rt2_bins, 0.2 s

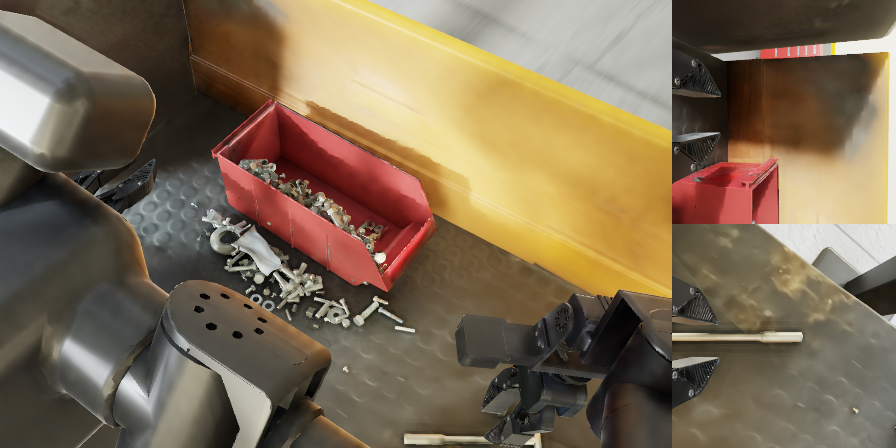R 301 -364 57, -17 22 -96, 80 61 0, 30. L 300 236 101, 99 3 -14, 3 -100 0, 34. Camera -128 -453 1012, 46 36 -81, 62 -79 0

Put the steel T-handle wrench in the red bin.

0 127 124 113 128 128 128 182 128 128 128 128 128 128 172
